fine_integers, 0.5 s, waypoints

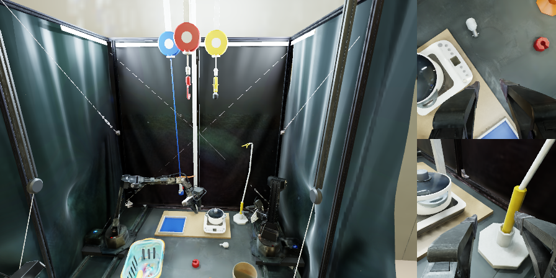R 256 -354 131, 65 75 -10, 76 -65 9, 47. L 104 -36 218, -27 -50 -82, -86 51 -3, 26. Camera -999 -168 1026, 96 6 -28, 6 -100 1
25573,-35379,13128,-17953,-9161,-16971,4702,10354,-3622,21762,12763,-22632,4334,2553

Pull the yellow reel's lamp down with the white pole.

26882,-38041,11167,-18240,-7879,-16806,4818,10360,-3625,21738,12762,-22637,4329,2638
